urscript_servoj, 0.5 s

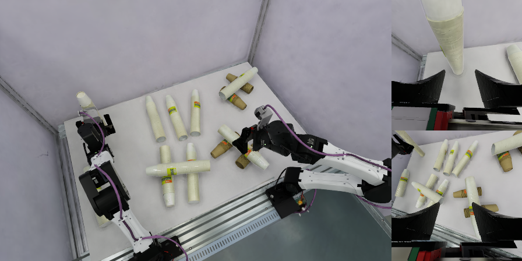R joints 42 39 41 -30 19 29, 218 -165 221, 84 30 -45, 19 -94 -28, 85. L joints 6 122 76 32 11 6, 599 344 127, 97 -9 -23, -10 -99 -4, 81. Camera -98 181 1002, 47 -22 -86, -43 -90 0
servoj([0.7299, 0.6791, 0.7165, -0.5263, 0.3386, 0.4997]) # right
rq_move(0) # right
servoj([0.1085, 2.1221, 1.3253, 0.5666, 0.1993, 0.1082]) # left
rq_move(15) # left

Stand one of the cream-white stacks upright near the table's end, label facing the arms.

servoj([0.3552, 2.3222, 1.8132, 0.1446, 1.0784, 0.3092]) # left
